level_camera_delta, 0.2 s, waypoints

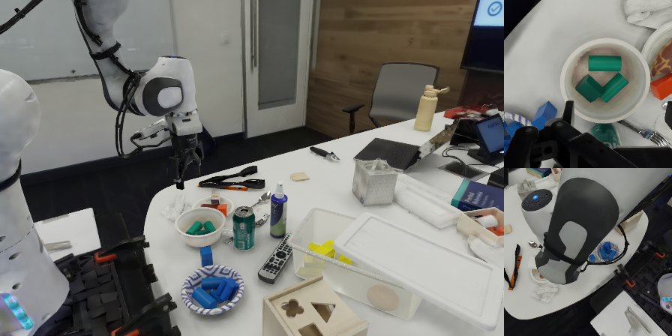R -186 435 807, 0 100 0, 35 0 94, 88. Camera 628, 0 44 90, 100 1 0

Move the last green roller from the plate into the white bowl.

R502499503500500500501
